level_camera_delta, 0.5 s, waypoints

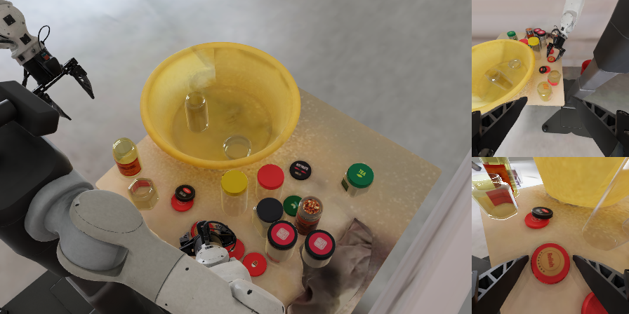R -91 1235 506, -20 68 70, 96 -1 28, 81. L -410 970 755, 54 74 -40, -59 0 -81, 81. Camera 1248, 0 85 52, 100 0 0

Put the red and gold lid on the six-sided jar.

R500502500501500501444 L500500500500500500501
